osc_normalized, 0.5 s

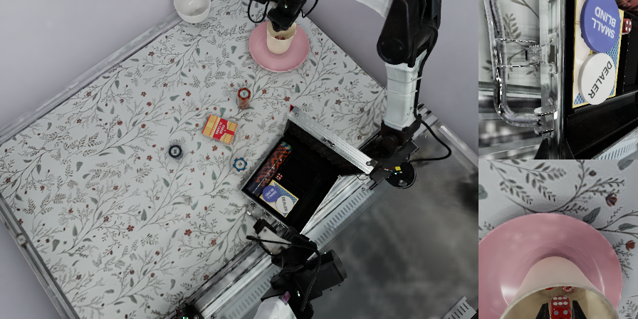R 476 -391 92, 23 -4 -97, 26 -96 10, 16. L 1 -18 35, 36 -46 -81, 17 -82 54, 11. Camera 115 71 759, 17 -15 -97, -64 -76 0

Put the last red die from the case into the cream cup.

[-0.002, 0.006, -0.006, 0.001, 0.010, 0.017, 0.53, 0.000, 0.000, 0.000, 0.000, 0.000, 0.000, 1.00]
